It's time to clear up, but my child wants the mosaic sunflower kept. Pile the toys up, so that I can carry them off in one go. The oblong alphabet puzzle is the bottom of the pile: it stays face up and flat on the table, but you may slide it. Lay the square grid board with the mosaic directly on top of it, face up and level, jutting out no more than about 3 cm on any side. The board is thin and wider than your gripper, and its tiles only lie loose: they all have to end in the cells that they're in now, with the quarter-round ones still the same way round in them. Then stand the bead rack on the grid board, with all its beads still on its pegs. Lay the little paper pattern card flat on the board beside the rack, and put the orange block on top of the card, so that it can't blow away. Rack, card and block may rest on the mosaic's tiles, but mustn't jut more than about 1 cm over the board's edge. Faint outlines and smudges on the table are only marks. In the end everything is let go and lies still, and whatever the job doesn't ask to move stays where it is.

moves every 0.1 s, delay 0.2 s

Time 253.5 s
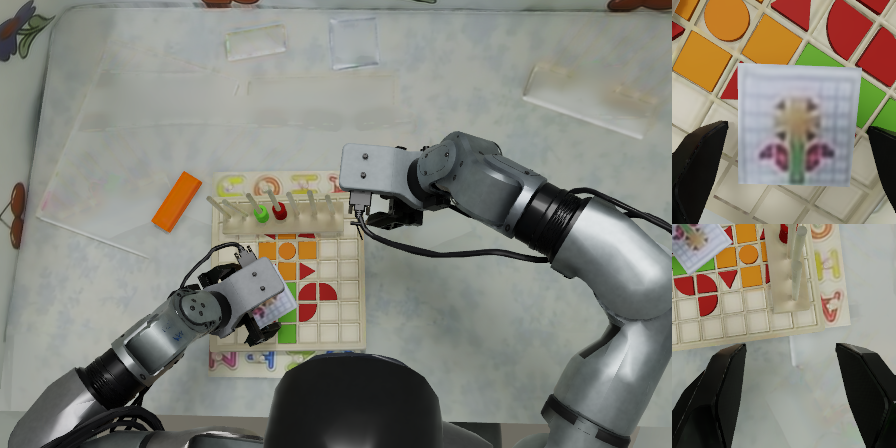C578 R492677290446584500514509599049e547623260 L452708261534592519550499414081e414645224

L500486501
L498474504500498499500
L496466507500497498500
L476474527499489499492
L460485548500482499492
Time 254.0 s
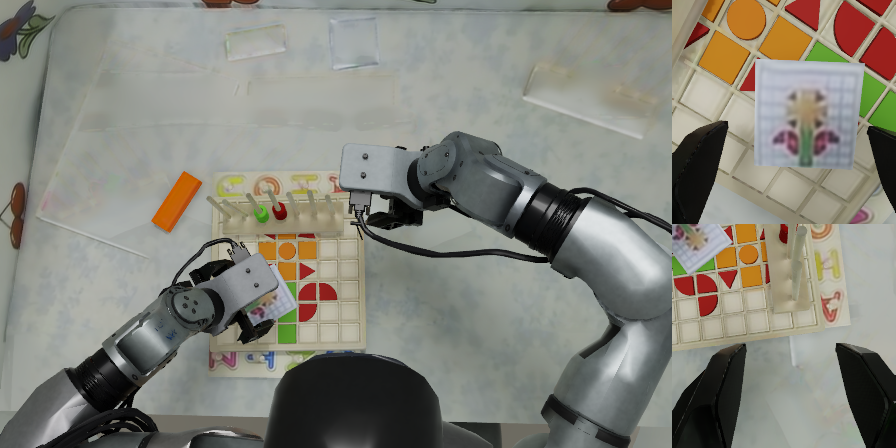C578 R492677290446584500514509599049e547623260 L450703262531593520551501414081e413642224

L444497559499475500487
L439510549493474501491
L434516545491474503487
L433515544491474504491
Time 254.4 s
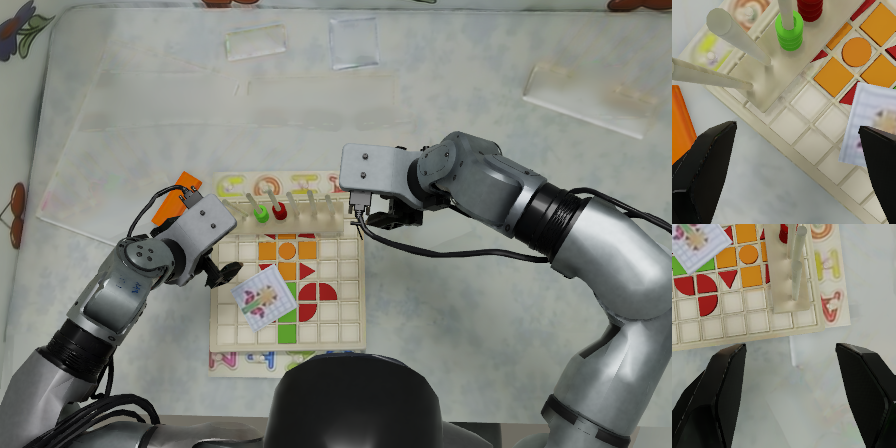C578 R492677290446584500514509599049e547623260 L439695281530591530566502425069e415639230

L446520528493480505493
L463523514495488504500
L481521502497495503500
L492513503
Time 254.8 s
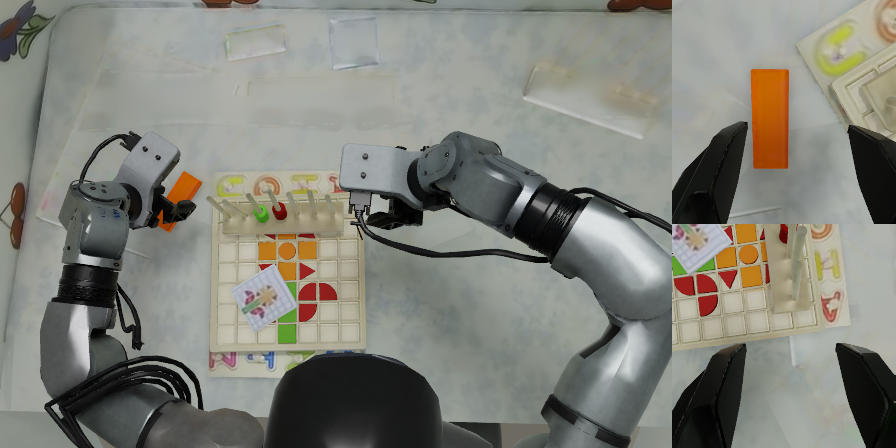C578 R492677290446584500514509599049e547623260 L422699297520593530584499445057e420648242

L498505503
L500502502
L500500502
L501499503
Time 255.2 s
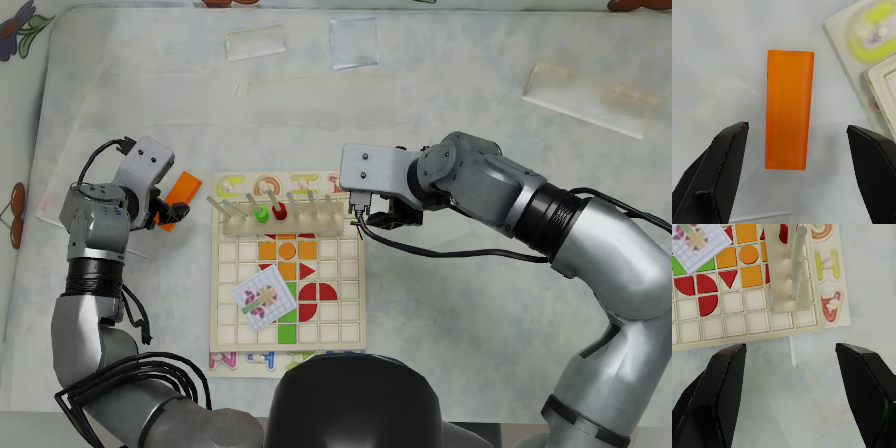C578 R492677290446584500514509599049e547623260 L419704297518594528585499448057e421650244

L501499503
L501499502
L501499502
L501499502
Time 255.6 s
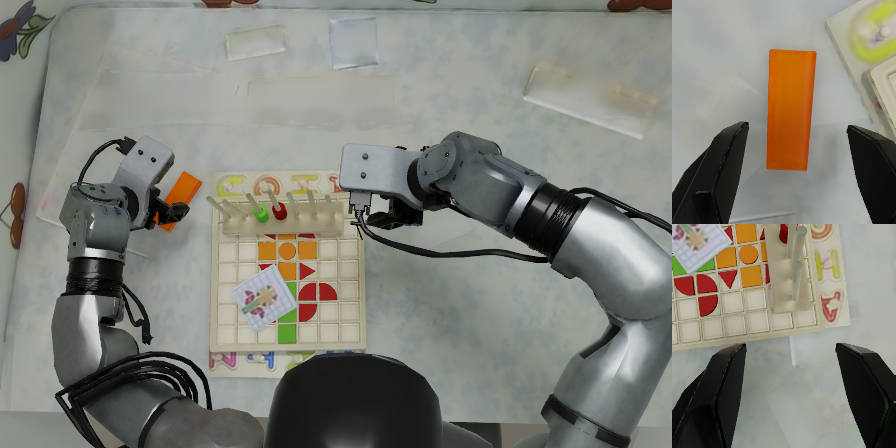C578 R492677290446584500514509599049e547623260 L419704297518594529585499448057e421650244

L501499501
hold
hold
hold
